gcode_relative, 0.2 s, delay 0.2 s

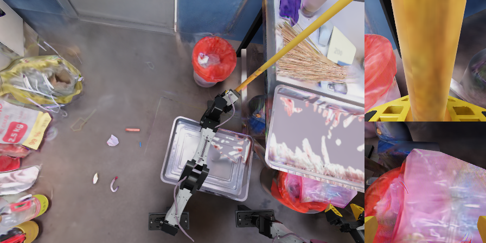R 105 -512 413, 84 -2 -54, -2 -100 1, 94. L 645 -102 323, 70 -66 -29, -70 -71 -9, 22. Camera 306 201 1170, 22 -5 -97, -1 -100 5

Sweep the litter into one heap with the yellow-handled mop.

T2 G91 G1 X0.0 Y0.0 Z0.0 A0.0 B0.0 C0.0 S0.0
